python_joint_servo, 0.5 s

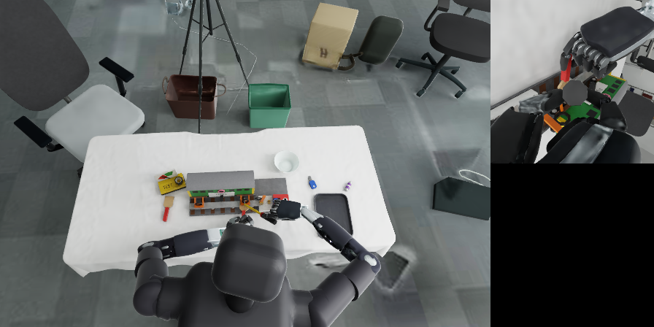R joints -53 -58 61 -89 56 -37 -32, 317 -88 118, 7 81 -58, -13 59 80, 19, tips 17 20 127, 21 70 146, 6 39 86, -11 34 83, -29 33 81. L joints -40 17 -59 -97 -128 -24 -27, 325 3 46, 84 -8 -54, -10 -99 -2, 25, tips -35 10 128, -33 68 144, -11 34 85, 6 36 82, 22 39 80. Camera -10 -12 1197, 46 2 -89, 7 -100 2
right.servo_j([-0.933, -1.012, 1.072, -1.558, 0.970, -0.649, -0.554])
right.gripper.move(0.019)
right.move_thumb(0.017, 0.020, 0.127)
right.move_index(0.021, 0.070, 0.146)
right.move_middle(0.006, 0.039, 0.086)
right.move_ring(-0.011, 0.034, 0.083)
right.move_little(-0.029, 0.033, 0.081)
left.servo_j([-0.704, 0.304, -1.032, -1.685, -2.242, -0.416, -0.465])
left.gripper.move(0.025)
left.move_thumb(-0.035, 0.010, 0.128)
left.move_index(-0.033, 0.068, 0.144)
left.move_middle(-0.011, 0.034, 0.085)
left.move_ring(0.006, 0.036, 0.082)
left.move_little(0.022, 0.039, 0.080)

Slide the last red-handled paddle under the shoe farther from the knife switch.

right.servo_j([-0.933, -1.013, 1.070, -1.554, 0.970, -0.652, -0.556])
right.gripper.move(0.000)
right.move_index(0.021, 0.071, 0.146)
left.servo_j([-0.648, 0.341, -1.061, -1.812, -2.246, -0.441, -0.537])
left.gripper.move(0.034)
left.move_thumb(-0.035, 0.011, 0.128)
